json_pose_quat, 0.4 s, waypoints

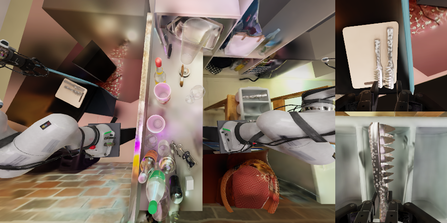R 66 -821 163, -1 10 -100, -100 1 1, 21. L 459 913 214, -10 -18 -98, 89 -46 0, 35. Camera 58 22 905, 13 -3 -99, -2 -100 3
{"right": {"position": [0.066, -0.821, 0.163], "rotation": [0.032, -0.704, 0.708, 0.036], "gripper": 0.021}, "left": {"position": [0.459, 0.913, 0.214], "rotation": [0.052, 0.849, 0.518, -0.088], "gripper": 0.035}}

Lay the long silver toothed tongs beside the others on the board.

{"right": {"position": [0.156, -0.795, 0.284], "rotation": [0.035, -0.697, 0.715, 0.037], "gripper": 0.000}, "left": {"position": [0.506, 0.792, 0.295], "rotation": [0.054, 0.839, 0.534, -0.090], "gripper": 0.042}}
